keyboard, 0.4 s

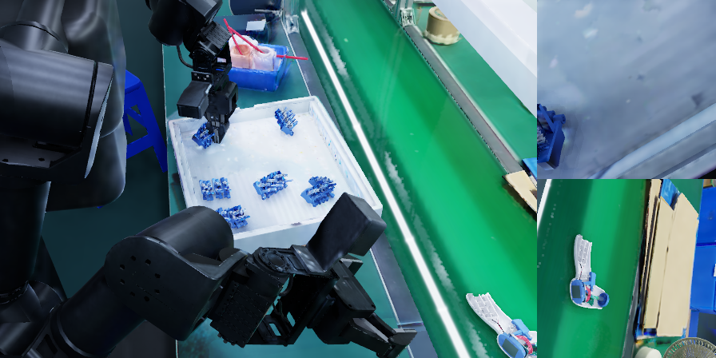R 141 574 410, 77 54 35, 42 -1 -91, 107. L -112 733 956, 0 100 0, -96 0 29, 0. Camera 780, -1 67 74, 100 1 0

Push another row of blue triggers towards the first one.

L> d10 r42 s21 e7
